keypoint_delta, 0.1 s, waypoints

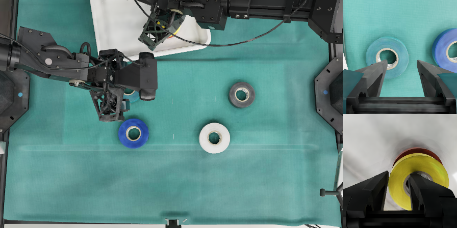R -20 742 329, -20 97 16, 60 0 80, 25. L -102 703 147, 25 97 0, 3 -1 -100, 40. Camera 769, 1 99 14, 100 -1 0

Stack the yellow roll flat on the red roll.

R500505504508500511491501489 L498511498495501505497501496
